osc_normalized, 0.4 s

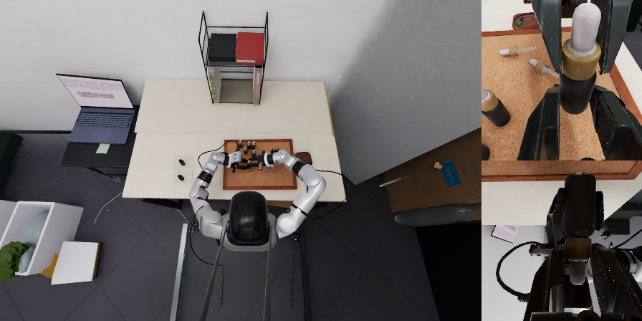R 303 -4 148, 6 83 -55, -100 5 -3, 19. L 303 -2 108, -7 -93 -37, -100 8 0, 22. Camera -28 23 1045, 36 2 -93, 1 -100 -1

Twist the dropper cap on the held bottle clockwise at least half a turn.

[-0.008, 0.001, -0.019, 0.007, -0.020, -0.433, 0.83, 0.005, 0.003, -0.004, 0.001, 0.002, 0.006, 1.00]
